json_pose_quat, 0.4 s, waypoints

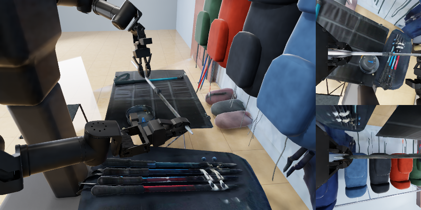R 531 -135 182, 95 31 0, 0 0 100, 13. L 394 284 190, 11 -32 -94, -95 -31 -1, 14. Camera 384 -659 627, 7 83 -56, 100 -8 0
{"right": {"position": [0.531, -0.135, 0.182], "rotation": [0.417, 0.417, 0.571, 0.572], "gripper": 0.013}, "left": {"position": [0.394, 0.284, 0.190], "rotation": [0.098, 0.797, -0.579, 0.142], "gripper": 0.014}}

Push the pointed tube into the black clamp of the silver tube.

{"right": {"position": [0.493, -0.015, 0.182], "rotation": [0.415, 0.417, 0.572, 0.572], "gripper": 0.000}, "left": {"gripper": 0.000}}
